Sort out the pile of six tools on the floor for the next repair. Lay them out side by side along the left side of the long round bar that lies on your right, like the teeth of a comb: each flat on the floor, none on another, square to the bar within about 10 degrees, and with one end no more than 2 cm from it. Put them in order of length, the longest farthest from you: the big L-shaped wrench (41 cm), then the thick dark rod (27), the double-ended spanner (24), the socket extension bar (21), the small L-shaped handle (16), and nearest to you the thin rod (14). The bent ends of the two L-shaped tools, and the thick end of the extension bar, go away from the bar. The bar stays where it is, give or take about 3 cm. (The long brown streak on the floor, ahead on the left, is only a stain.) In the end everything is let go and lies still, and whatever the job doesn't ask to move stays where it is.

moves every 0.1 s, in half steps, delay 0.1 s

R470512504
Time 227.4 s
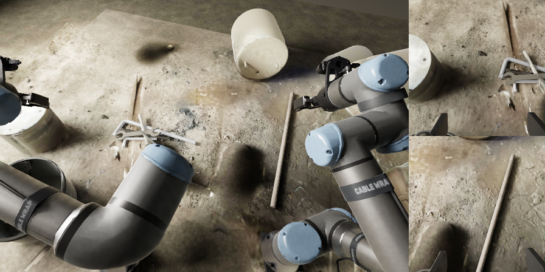C557 R589646376499588547600500502088 L365644374498588548600502501087

R440524509
R391546516500494500500
R351562523500490500500
R320576528500482500460
R300586529498476500460
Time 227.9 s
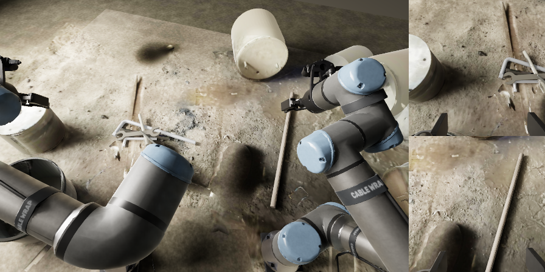C557 R578651377498588547600500504088 L365644374498588548600502501087

R290594530498468500460
R284598530498464498490
R284600530496460498460
R284602530496458498461
R286606528496456498474
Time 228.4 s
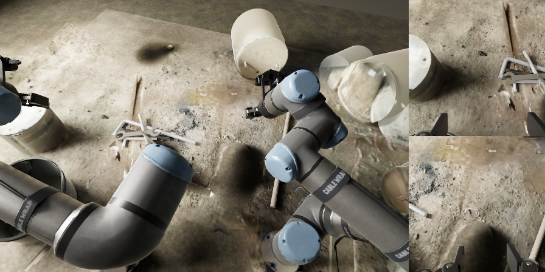C557 R547665383491589545598500520050 L365644374498588548600502501087

R286608528496454498478
R288612528496452498482
R288614528496450498493
R290618528496448498500
R292622528498446498500
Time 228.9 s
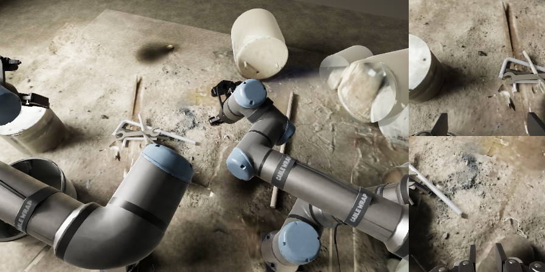C557 R515681387481590539590500543026 L365644374498588548600502501087

R293624528498444498500
R297628527498444498500
R299632527498442498500
R303636527496442498500
R309642526498448498500
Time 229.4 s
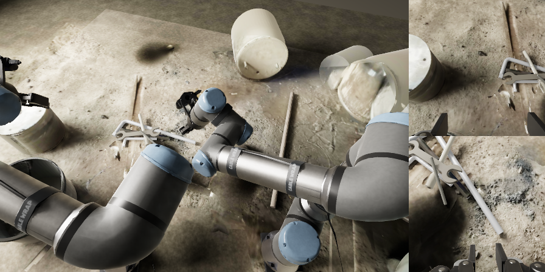C557 R484700392472591531574500567027 L365644374498588548600502501087

R313648526498454498500
R333642525498464498500
R349636521500474498500
R381614517500484498500
R407592513500490500500
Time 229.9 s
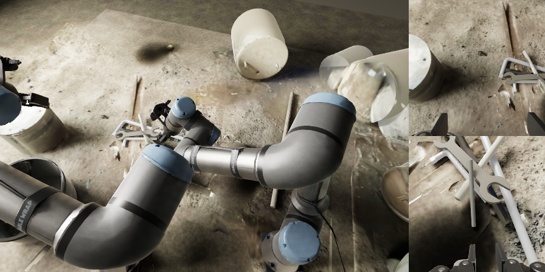C557 R458721396467592523558500582027 L365644374498588548600502501087

R438562509
R462538505
R478520502
R488510501
R494504500
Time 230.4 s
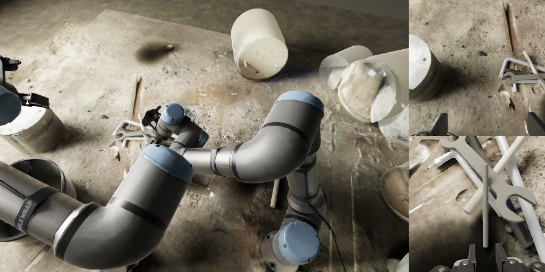C557 R449730397467592522555500583027 L365644374498588548600502501087

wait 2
R504496500
R504496500
R504496500
R504496500
R504498500
